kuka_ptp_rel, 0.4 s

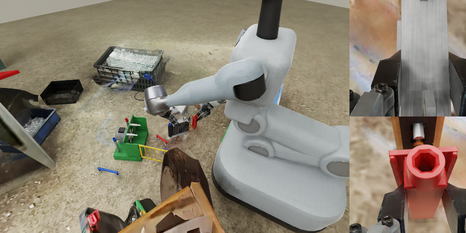R joints -24 33 -85 96 49 14 17, 284 -138 95, 46 55 -70, 77 -64 1, 26. L joints -2 -74 88 -55 -28 -17 50, 373 -28 108, -36 -44 -82, -77 64 0, 29. Camera -36 773 1090, 34 -62 -71, -88 -48 0

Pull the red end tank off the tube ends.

R: PTP_REL {A1 0.32, A2 -1.13, A3 0.14, A4 -0.36, A5 0.56, A6 0.89, A7 -1.41}
R: GRIP(0.1)
L: GRIP(0.0)
